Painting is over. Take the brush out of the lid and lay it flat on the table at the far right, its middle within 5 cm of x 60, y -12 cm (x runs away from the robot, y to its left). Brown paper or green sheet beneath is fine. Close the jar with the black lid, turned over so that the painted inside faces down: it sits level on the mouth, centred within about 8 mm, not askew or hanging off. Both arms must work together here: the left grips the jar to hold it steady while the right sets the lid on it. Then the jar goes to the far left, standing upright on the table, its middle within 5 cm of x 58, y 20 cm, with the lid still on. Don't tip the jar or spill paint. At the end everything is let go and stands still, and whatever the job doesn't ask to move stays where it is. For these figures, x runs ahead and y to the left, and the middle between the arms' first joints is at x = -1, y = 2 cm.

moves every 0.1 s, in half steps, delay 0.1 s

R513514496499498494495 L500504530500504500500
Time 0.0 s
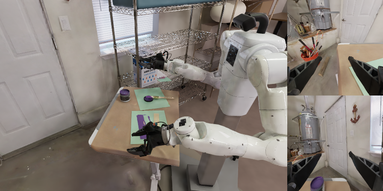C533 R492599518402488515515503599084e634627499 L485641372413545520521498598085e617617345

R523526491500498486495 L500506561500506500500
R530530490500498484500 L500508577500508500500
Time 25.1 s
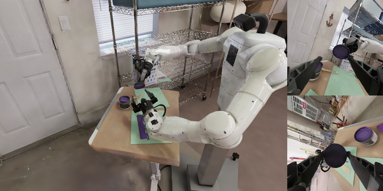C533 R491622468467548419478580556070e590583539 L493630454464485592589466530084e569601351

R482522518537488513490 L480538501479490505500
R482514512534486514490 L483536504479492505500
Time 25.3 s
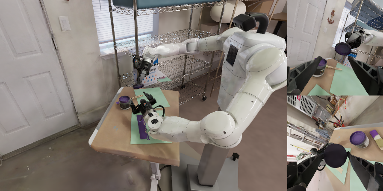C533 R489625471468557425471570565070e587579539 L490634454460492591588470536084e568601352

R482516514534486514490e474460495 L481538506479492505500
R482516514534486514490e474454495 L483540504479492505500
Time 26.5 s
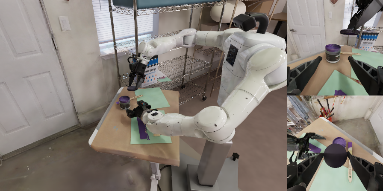C533 R480633478464584460443514581070e577564534 L481652456447519582583494555084e564600357

R493506507513496506490e493478495 L492516499492498503500
R494508503513494506490e491474493 L490514499494496503500
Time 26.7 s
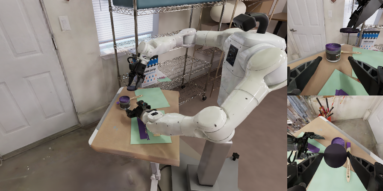C533 R480634479462585463442510581070e576563533 L480653456446521582583496556084e564600357

R493506505513494506490 L492514499492496501500
R495508505514496504490 L494516499492496501500
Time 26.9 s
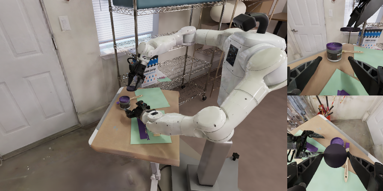C533 R479634479461586466440505580070e576561533 L479655456444523580582498558084e564601358

R496504503510496503490 L496510501494498501500
L500506502
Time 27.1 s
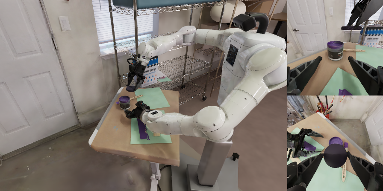C533 R479635480461586469439501579070e575561532 L479655457444524579581499558084e564601358

Re498490498 L498504498
Re498490498 L498504498
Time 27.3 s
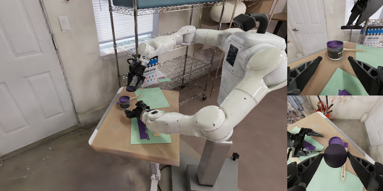C533 R479635480461586468439501579070e575560532 L479655457444524579581499558084e564601359

hold
hold
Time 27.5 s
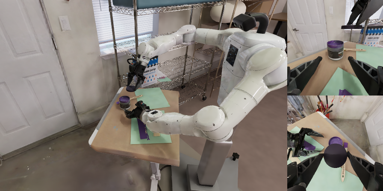C533 R479635480461587469439501579070e575559532 L478656456443524579581500558084e564601359

hold
R483514488 L483506522
R469526478 L466508544
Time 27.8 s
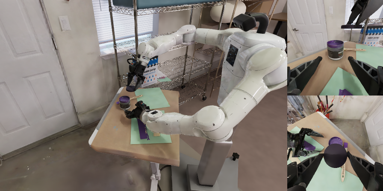C533 R477635479460586469439500579070e573560530 L477657458444525579581500558084e563601362

R478524481 L473504539
R481520490 L472502527
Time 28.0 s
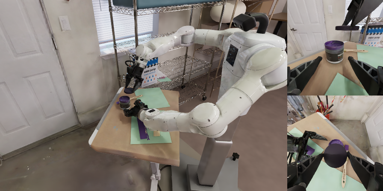C533 R474638476461586469438501579070e571561527 L475657463444525579582500558084e561602367

R477518487 L470500526
R480520483 L472494533
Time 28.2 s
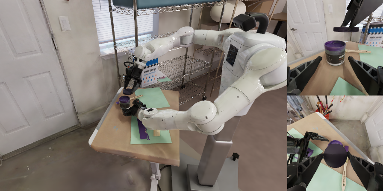C533 R472639475461586469438501579070e569562525 L472657466444525579582500558084e560602371

R483516492 L475498521
R487512494e488494480 L480500516
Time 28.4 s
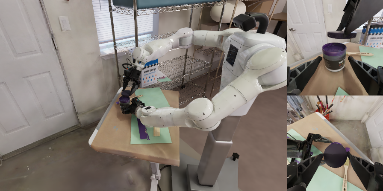C533 R470641474461586469439501579070e568562522 L470657469444525579582500558084e559602375

R491510495e490490485 L484498514
R490506497 L486498512
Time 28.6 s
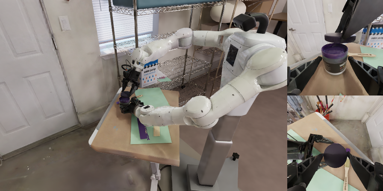C533 R469642473461586469439501579070e566562520 L469657470444525579582500558084e559602378

R490504497 L487498510
R493504495 L489498511
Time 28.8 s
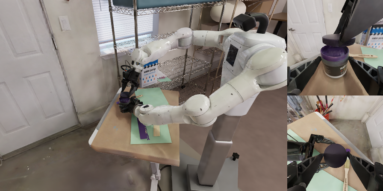C533 R468642472461586469439500579070e566562519 L468658472444525579582500558084e558602381

R492506497502502500490 L489496509
R494508497 L489498509
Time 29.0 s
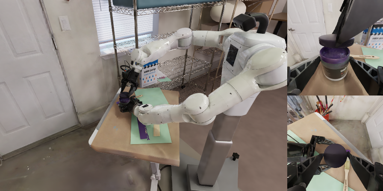C533 R467643472460586469439500579070e565562517 L467657473444525579582500558084e558601383

R496504498 L491498505502500502471
L496498501500498502471
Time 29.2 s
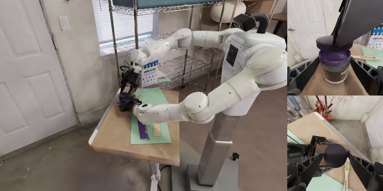C533 R467643471460587470439499579070e565563517 L466657474444524579582500558073e558601384

L496500498500498500482
L500498500500500500482
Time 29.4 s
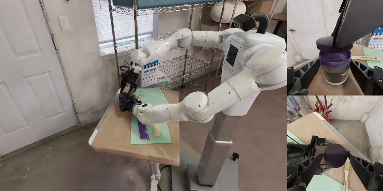C533 R467643471460587470439499579070e565563517 L466657474443524579581501558073e558601385

L500500498500500500482
hold
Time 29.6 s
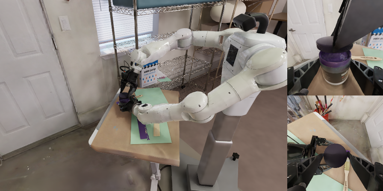C533 R467643471460587470439500579070e565563517 L466657474443524579581501558073e558601385

hold
hold
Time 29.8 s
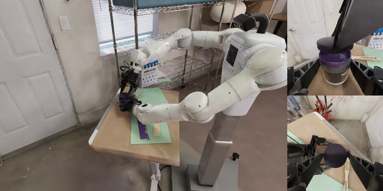C533 R467643471460587470439500579070e565563516 L466657473443524579581501558073e558601384

hold
R500506500
R500514502
R500518502
R502518502
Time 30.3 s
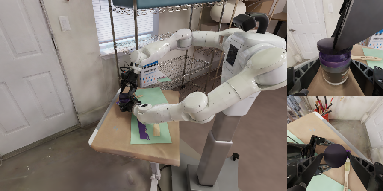C533 R467645472460587470439500580070e565563516 L466657473443524579581501558073e558601384

R502516500
R502518502
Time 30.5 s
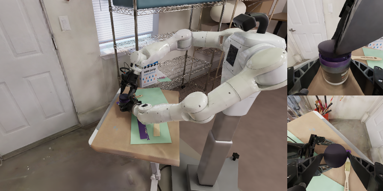C533 R467646471460587470439500579070e565564516 L466657473443524579581501558073e558601384

R500512502500500502514
R500506502500500500511
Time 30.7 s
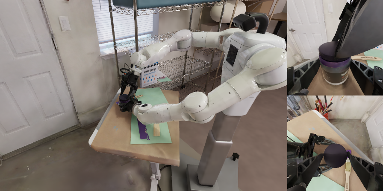C533 R467647472460586470439500579072e565565516 L466657473443524579581501558073e558601384

R500502500500500500508
hold
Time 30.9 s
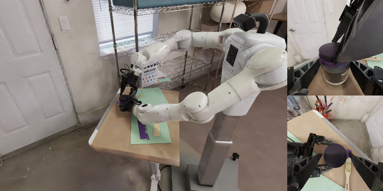C533 R467647472460586469439500579081e565565516 L466657473443524579581501558073e558601384

hold
hold
